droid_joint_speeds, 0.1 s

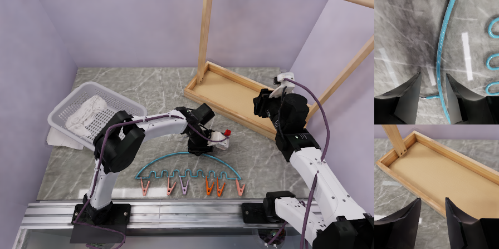R joints 5 57 40 2 -1 2, 350 -268 245, 96 10 -25, 9 -100 -3, 35. L joints -51 121 86 -39 21 47, 249 -59 28, -11 -44 -89, -98 20 2, 36. Camera -123 11 850, 52 -2 -86, -1 -100 2

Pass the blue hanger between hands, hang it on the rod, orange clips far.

[-0.01, 0.01, 0.00, 0.00, 0.00, 0.02, 0.57, -0.03, 0.05, -0.02, 0.08, -0.01, -0.03, 0.56]
